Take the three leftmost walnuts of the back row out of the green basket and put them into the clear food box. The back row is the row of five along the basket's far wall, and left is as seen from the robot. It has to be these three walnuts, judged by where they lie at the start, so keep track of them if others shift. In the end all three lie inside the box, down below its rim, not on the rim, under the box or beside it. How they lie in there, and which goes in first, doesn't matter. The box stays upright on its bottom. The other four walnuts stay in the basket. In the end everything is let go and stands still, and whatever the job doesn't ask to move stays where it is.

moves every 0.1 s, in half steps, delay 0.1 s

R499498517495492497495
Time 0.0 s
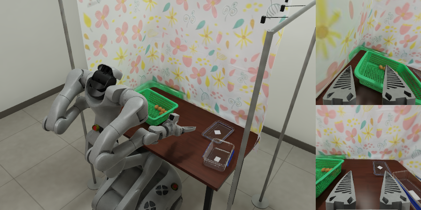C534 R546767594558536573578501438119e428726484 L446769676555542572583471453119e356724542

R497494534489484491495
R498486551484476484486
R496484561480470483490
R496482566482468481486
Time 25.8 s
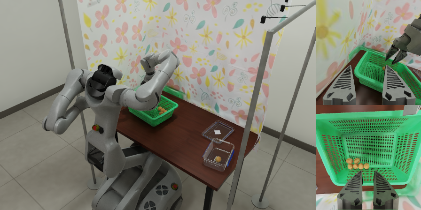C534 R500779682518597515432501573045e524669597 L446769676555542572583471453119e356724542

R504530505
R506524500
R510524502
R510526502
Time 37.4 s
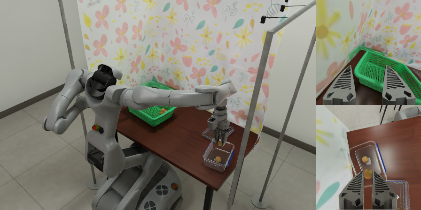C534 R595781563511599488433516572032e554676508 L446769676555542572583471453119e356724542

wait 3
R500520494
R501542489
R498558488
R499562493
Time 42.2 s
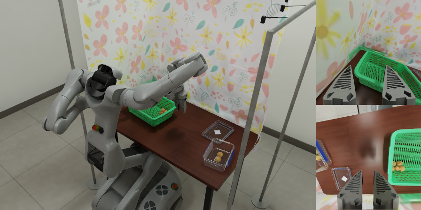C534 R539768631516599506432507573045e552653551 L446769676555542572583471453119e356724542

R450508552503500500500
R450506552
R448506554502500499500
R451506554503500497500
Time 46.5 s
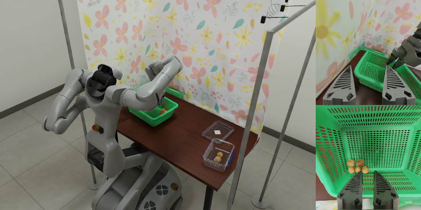C534 R507791678518597514432502573045e528675595 L446769676555542572583471453119e356724542

R503512500
R501508502
R501508502
R501510502
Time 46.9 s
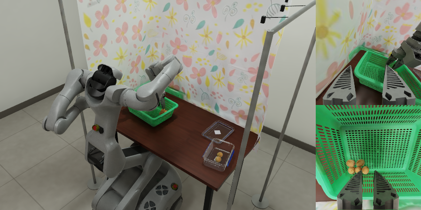C534 R508793678518597514432502573045e528676595 L446769676555542572583471453119e356724542

R503512500
R503510500
R501510502
R501510502
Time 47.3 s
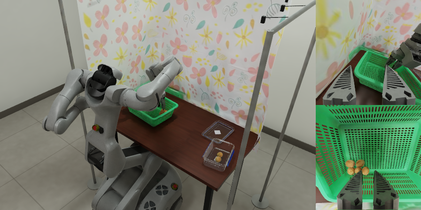C534 R508795678518597514432502573045e528678596 L446769676555542572583471453119e356724542

R501510502
R501512502
R503512503
R501510502
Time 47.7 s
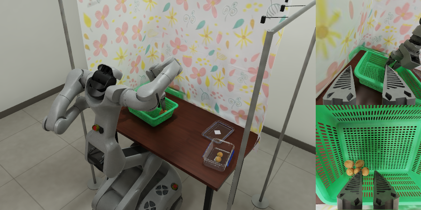C534 R509797679518597514432502573045e528679596 L446769676555542572583471453119e356724542

R501510502
R500510503
R501512504
R500508503
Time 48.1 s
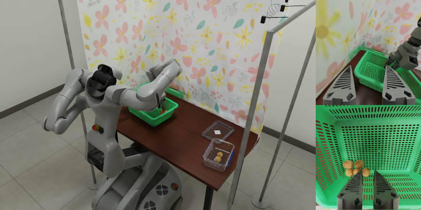C534 R509798679518597514432502573045e528681596 L446769676555542572583471453119e356724542

R500508503
R498510504
R498512504
R498510504502500499496
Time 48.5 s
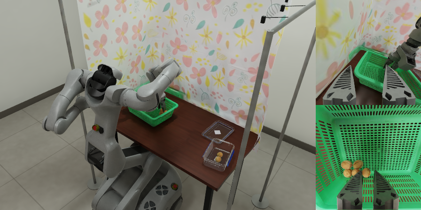C534 R509800680518597514432502573045e527682597 L446769676555542572583471453119e356724542

R500508503e504518499
R501506502500500500494e506516498
R497502500
hold
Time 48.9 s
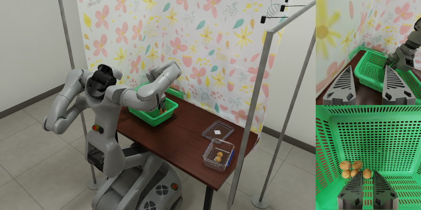C534 R509802680519597515432502573040e527685597 L446769676555542572583471453119e356724542

R497498500
R497498500
R496498501
R496498501500500500461
R497500500500500500461
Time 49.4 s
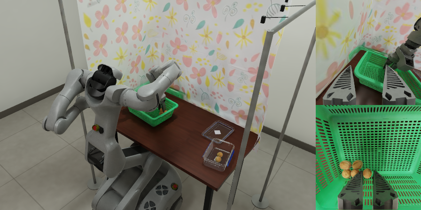C534 R509802680519597515432502573035e527685597 L446769676555542572583471453119e356724542

R496500501501500502469
R497498500501500502469
R498498501500500500469
hold
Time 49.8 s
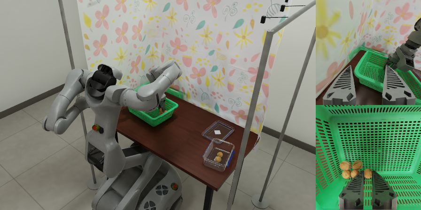C534 R509802680519597515432502573031e528685597 L446769676555542572583471453119e356724542

hold
hold
hold
R492470496
R487438490
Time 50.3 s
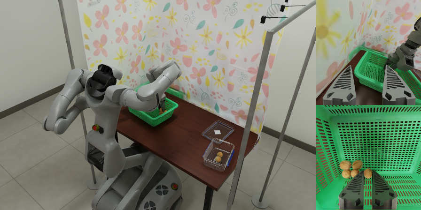C534 R509801680519597514432502573031e528683596 L446769676555542572583471453119e356724542

R490402485
R498382478
R514384467
R530396454500502500490
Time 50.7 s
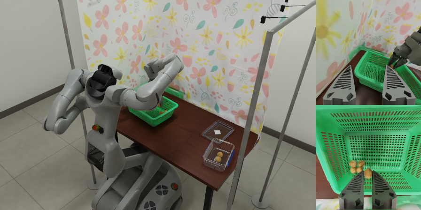C534 R505784675518597514431503573031e531672593 L446769676555542572583471453119e356724542

R541424450
R543444451498500501490
R547466447497500500490
R556478445496502501490
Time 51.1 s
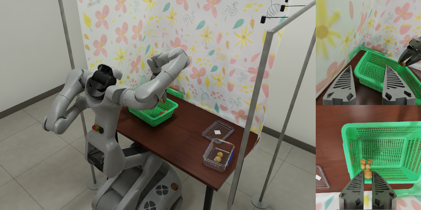C534 R512771665517598512431503573031e537660583 L446769676555542572583471453119e356724542

R556488445
R557492447497502500490
R557494447497502500490
R558496448496500501490
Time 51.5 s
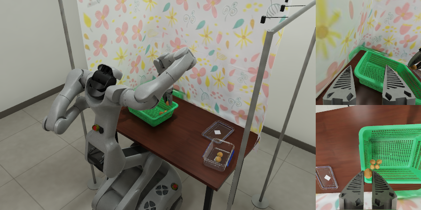C534 R521769653516598509432505573031e544657574 L446769676555542572583471453119e356724542

R557496450e521482451
R556496448497500500490e519482451
R556494448497502500490
R554494449497502500490
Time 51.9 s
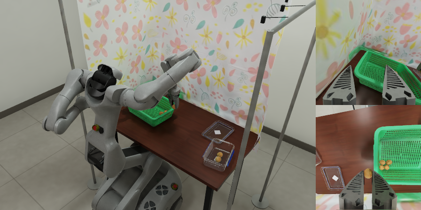C534 R532769643516599506432507573031e548654564 L446769676555542572583471453119e356724542

R556496448496500501490
R556496448
R557498447497502500490
R553498448497502500490
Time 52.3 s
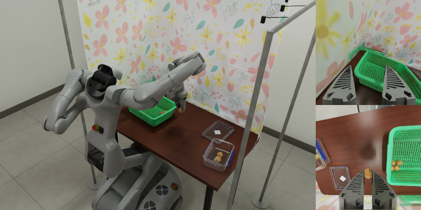C534 R542769632515599503432508573031e552654554 L446769676555542572583471453119e356724542

R553498448497500503490
R554498447
R556498448497502500490
R553498448497502500490
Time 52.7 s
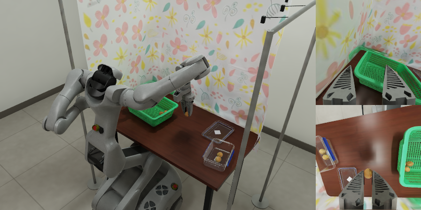C534 R552769621514599500432509573031e555656544 L446769676555542572583471453119e356724542

R554498447497500500490
R556498448496500501490
R556500448
R556502445498502501490
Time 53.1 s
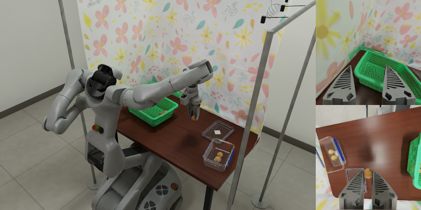C534 R562770611513599497432511572031e556657536 L446769676555542572583471453119e356724542

R552502446498502501490
R553500448498502501490
R553502448497502500490
R553502448497502500490
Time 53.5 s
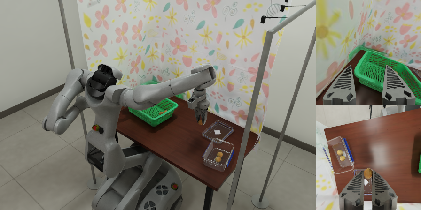C534 R572770600512599495432512572031e557660528 L446769676555542572583471453119e356724542

R552502446497500503490
R552504446
R553504445497502500490
R550504445496502501490
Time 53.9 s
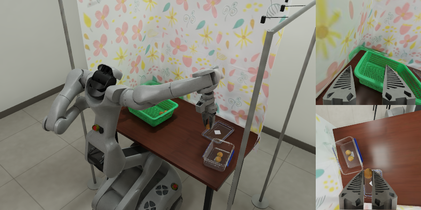C534 R582771589512599492432514572031e557664523 L446769676555542572583471453119e356724542

R552506446
R552510443e502532477
R528510461e501524486
R521514472497502503490
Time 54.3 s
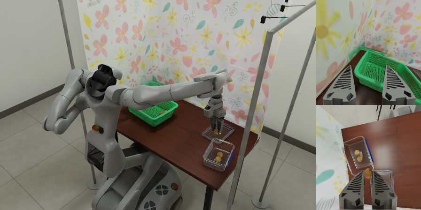C534 R592772579512599490432515572031e557667519 L446769676555542572583471453119e356724542

R525518471
R528518468
R514512483
R509516489
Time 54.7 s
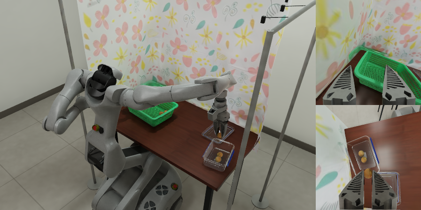C534 R597775574511599489433516572031e557670518 L446769676555542572583471453119e356724542

R509520492
R508520491
R505516493
R503514495
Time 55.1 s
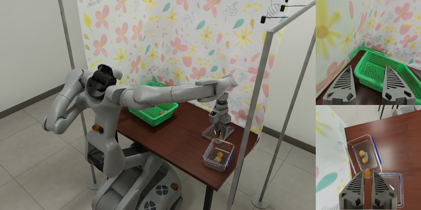C534 R598778572511599489433515572031e557672518 L446769676555542572583471453119e356724542

R505512496
R506512498e501494507
R505512496e501492507
R510508494
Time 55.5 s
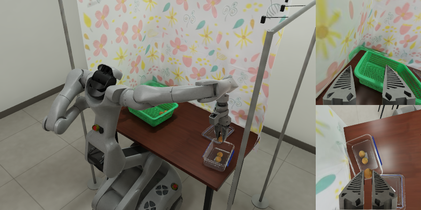C534 R598780571510599489432515572031e557673518 L446769676555542572583471453119e356724542

R509502498
R506502498
R504502499
R503502497
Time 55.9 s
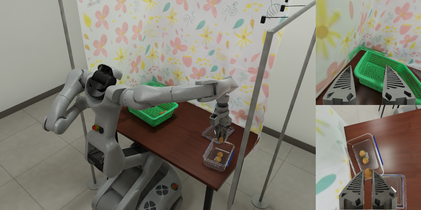C534 R599781571510599489432515572031e557672518 L446769676555542572583471453119e356724542

R503502497
R503502497
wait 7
R502522499
R502544496
R500558494
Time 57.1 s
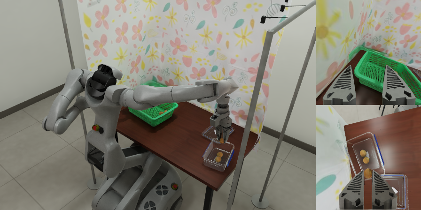C534 R600784570511599489433516572031e557673518 L446769676555542572583471453119e356724542

R502560499
R503556497
R502554496
R502542499
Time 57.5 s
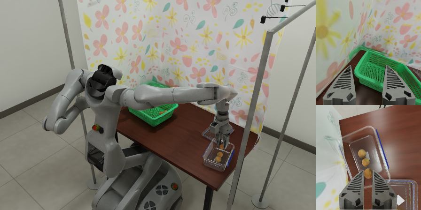C534 R601795569511599489433516572031e558678519 L446769676555542572583471453119e356724542

R500534500
R503518503498500501516
R501506504498500501516
R498498507500498500516
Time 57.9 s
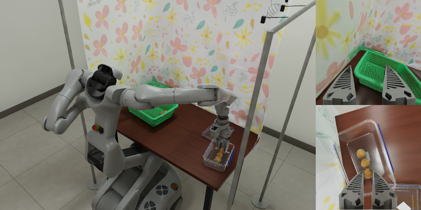C534 R602801568511599488433516572037e559680520 L446769676555542572583471453119e356724542

R492498506501498502505
R497498505
R500496506
R500496506
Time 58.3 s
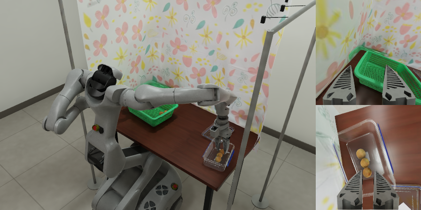C534 R601801568510599488432516572045e559680520 L446769676555542572583471453119e356724542

R496466508
R493434511
R489400517
R487384516
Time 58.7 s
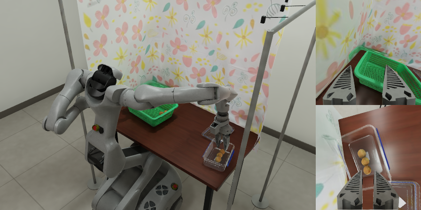C534 R601793569510599488432516572045e558677519 L446769676555542572583471453119e356724542

R491380518
R494384518
R496410514
R499432511
